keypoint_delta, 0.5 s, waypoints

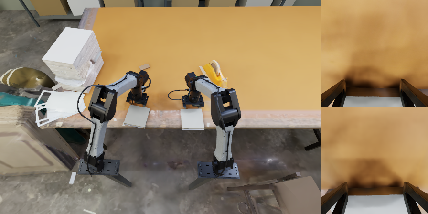R 183 930 527, 1 100 -2, 100 -1 0, 76. L -148 936 550, -4 100 -5, 98 3 -21, 75. Camera 950, -1 87 49, 100 1 0

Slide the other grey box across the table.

R499495481502499501493501501 L501494490511497512510503510
